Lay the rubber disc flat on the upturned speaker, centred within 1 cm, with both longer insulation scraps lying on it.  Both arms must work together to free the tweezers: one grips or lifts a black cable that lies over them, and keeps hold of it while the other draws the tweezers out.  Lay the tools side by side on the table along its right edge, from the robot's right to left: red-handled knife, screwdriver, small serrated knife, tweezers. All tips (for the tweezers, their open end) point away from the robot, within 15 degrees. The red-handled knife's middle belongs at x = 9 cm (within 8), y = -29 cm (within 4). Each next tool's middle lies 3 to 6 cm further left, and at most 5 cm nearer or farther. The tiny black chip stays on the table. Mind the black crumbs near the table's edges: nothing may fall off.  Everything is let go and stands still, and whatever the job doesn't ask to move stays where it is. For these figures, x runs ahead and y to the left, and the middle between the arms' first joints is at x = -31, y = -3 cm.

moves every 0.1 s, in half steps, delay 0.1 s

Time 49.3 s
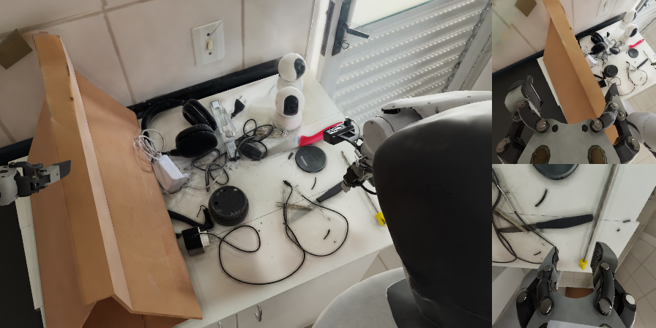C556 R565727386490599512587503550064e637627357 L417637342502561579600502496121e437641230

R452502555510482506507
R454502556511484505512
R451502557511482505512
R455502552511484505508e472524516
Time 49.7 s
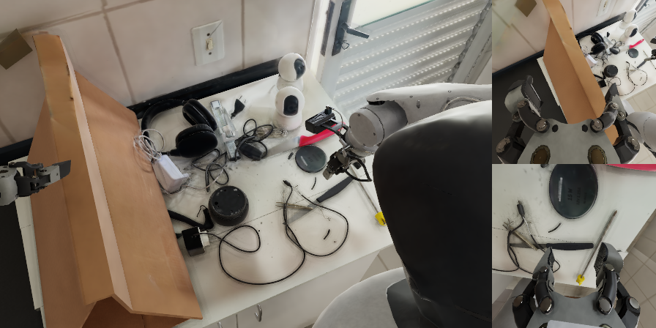C556 R556727397483597517579503561079e630628360 L417637342502561579600502496121e437641230

R472502535508490502500e486522512
R476504525502492504511
R476502528505492503511
R476500528506492501508
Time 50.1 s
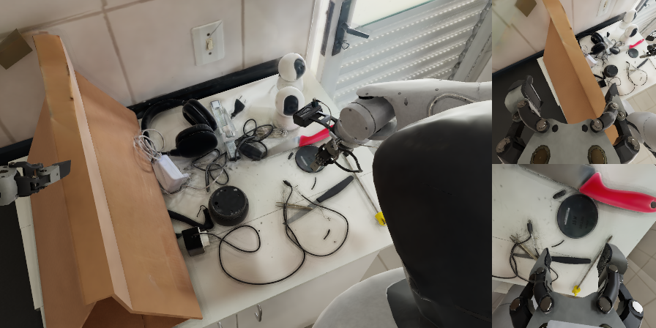C556 R549727405479595521574501567093e626632362 L417637342502561579600502496121e437641230

R480500521503492502500
R485500517503494502500
R489502514
R490500513503496502500
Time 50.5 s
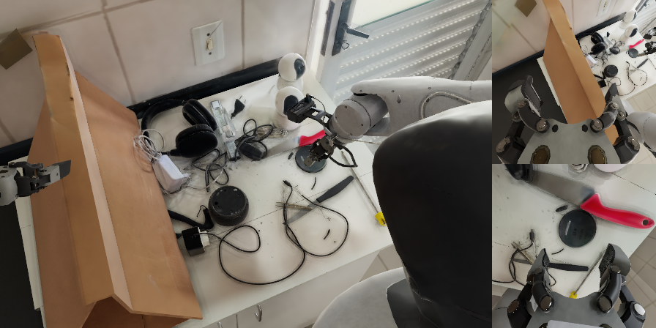C556 R546728408477595522571501570095e623633363 L417637342502561579600502496121e437641230

R490500513
R490500513503496499500
R491500511
R492500509502498501500
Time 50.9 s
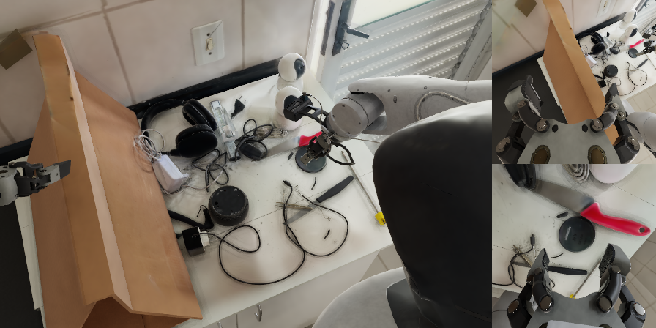C556 R544728411476594523570500572095e622634363 L417637342502561579600502496121e437641230

R496500507
R498500503
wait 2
R500528504501506498500
R499558506501516498500
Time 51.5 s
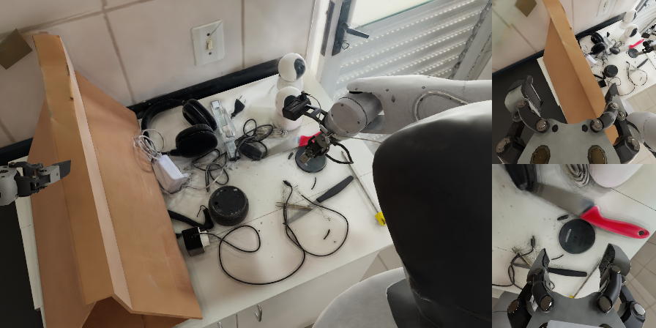C556 R543728411475594524570500571095e621635363 L417637342502561579600502496121e437641230

R500560500498514499500
R501544498
R502528501
R500516500500502500473
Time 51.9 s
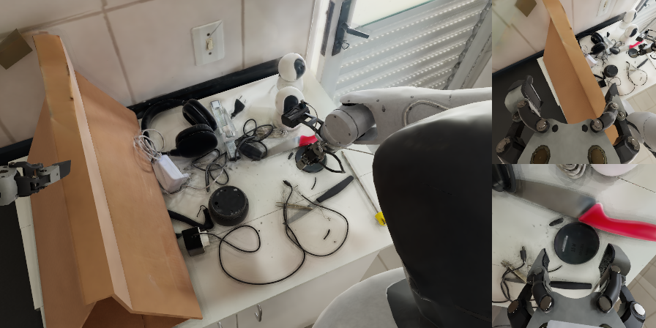C556 R543738412477594525575501566095e619640365 L417637342502561579600502496121e437641230

R500506500501500498473e503510502
R501500503503500499483
R502502501500500500491
R502500501500500500491
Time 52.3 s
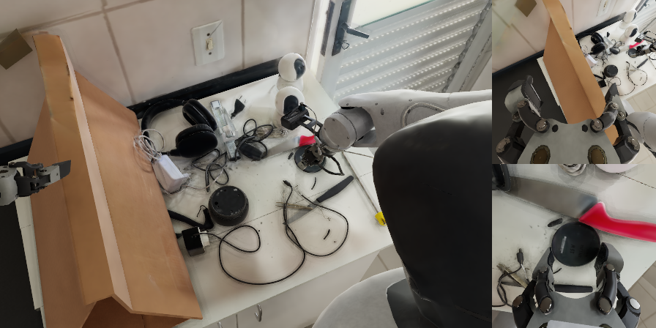C556 R543739412477594526575500566077e619641365 L417637342502561579600502496121e437641230

R500500500500500500491
R504456498
R507410492
R503424499
R498468503
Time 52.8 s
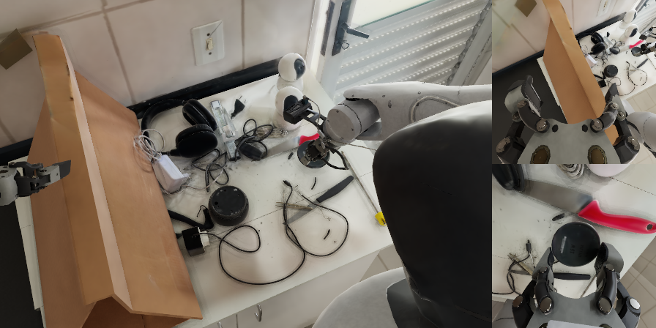C556 R544730411478594525575500566077e621637364 L417637342502561579600502496121e437641230

hold
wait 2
R476496481500492500490
R451492466500482500490
R434488455500476500490
